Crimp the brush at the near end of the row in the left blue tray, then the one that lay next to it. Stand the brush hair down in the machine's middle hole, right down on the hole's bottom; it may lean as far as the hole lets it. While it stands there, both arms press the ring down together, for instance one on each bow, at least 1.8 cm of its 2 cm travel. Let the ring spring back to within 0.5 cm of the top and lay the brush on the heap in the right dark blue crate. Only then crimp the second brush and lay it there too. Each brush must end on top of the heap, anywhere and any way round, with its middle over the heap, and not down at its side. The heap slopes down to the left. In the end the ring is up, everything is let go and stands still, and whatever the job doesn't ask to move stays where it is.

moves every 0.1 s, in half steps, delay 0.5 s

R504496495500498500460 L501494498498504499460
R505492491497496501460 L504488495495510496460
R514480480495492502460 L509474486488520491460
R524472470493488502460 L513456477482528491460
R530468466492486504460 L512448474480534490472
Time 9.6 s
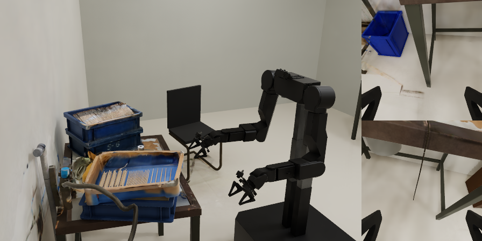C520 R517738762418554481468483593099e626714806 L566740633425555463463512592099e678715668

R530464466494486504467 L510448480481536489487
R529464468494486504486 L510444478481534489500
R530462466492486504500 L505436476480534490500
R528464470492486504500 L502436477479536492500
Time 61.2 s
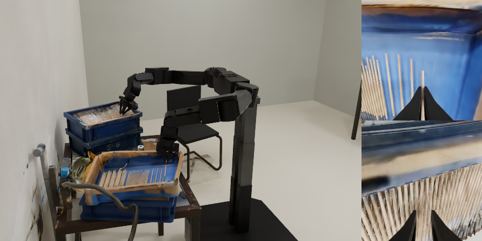C520 R410675769453588495430459442017e472621831 L484687627488598516599512499003e552607618

L501470496503500511498
L497466495502500513498
Re500486500 L502472494502500509498
Re501486498 L499474496500500506498
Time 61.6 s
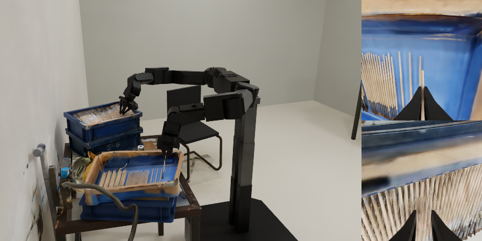C520 R410676769454588495429460442017e472621831 L482682627481596518598520499003e557604617

R499498504 L497476497
L496476499
L497478497
L497478497
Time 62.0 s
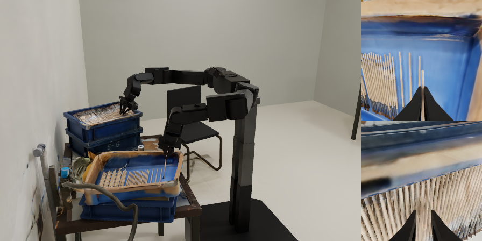C520 R410676769454589495429460442017e472620831 L483681627478595521597523499003e560604616

L497484497
L498492499
L500496500
hold
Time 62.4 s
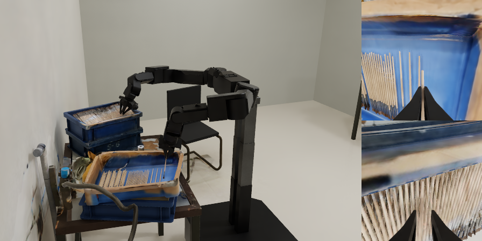C520 R410675769454588495429460442017e472619831 L483680627477595521597524499003e560604616

hold
hold
R506488502 L493494508501498504498
R512476501 L489488518504496509498
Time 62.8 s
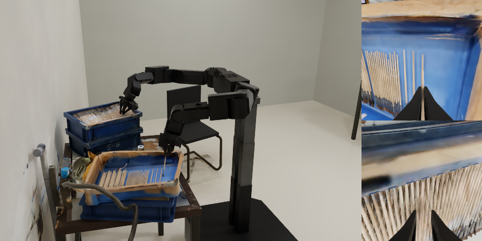C520 R410675769454588495429460442017e472619831 L483678627475595521597525499003e561604616

R523454500498502501500 L482476541508492521498
R533440495494504500500 L476466553511490528498
R537450486485506500483 L478464560510492530498
R538466476478508498483 L477466564512492531498
R530486484485504496494 L490484549510496517498
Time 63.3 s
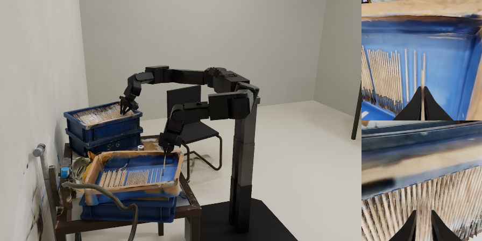C520 R412674769454589494429460442017e473618832 L482677628472594521596529501003e563604616

R528492481483504495500 L492490550509496511498
R533492472475510493500 L481488557514492515498
R532494476478508496500 L488490557513496512498
R531502480481506494500 L490496557515498506498
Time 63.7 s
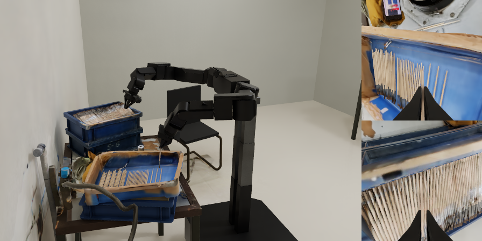C520 R418666767455589489425457449003e474615836 L475669636451584522587548511003e568605614

R534498475479506492500 L481492559520496504498e482520499
R534496475479506494500 L476488568520496504498e471520500
R523500484487504496500 L482500553514500502498
R525502484485504494500 L484500562513504500498
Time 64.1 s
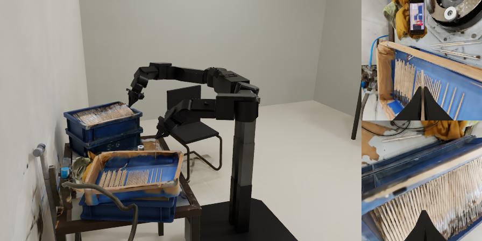C520 R424663762457588478421452462000e477616840 L470662647437574526578560520003e570607614

R527498479481508494500 L475494564518498501498
R534496477479508494500 L471488579522498502498
R528500481485502494500 L482498563515502498498
R526504483485502496500 L483502560513502500498
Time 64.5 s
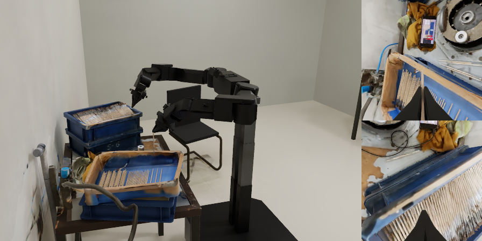C520 R429662758459586469418451472000e478618843 L467657654432567530573561530003e569609613

R526504481479508494500 L475492564520498502498
R538508478479506492500 L474490582522500502498
R528506483487504496500 L483500564513502498498
R530512477481504494500 L483504564517500499498
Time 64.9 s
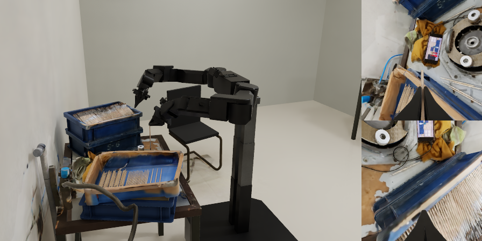C520 R434661754460583461414451483000e479621845 L462652665428560535570560540003e564609614

R533520474473510492500 L474498567527494501498e456536508
R534528483481506493500e508550509 L482508568523500500498e458536509
R540530476479506494500e508556507 L488520561527498500498
R537524467467512492500 L486522548533492501498
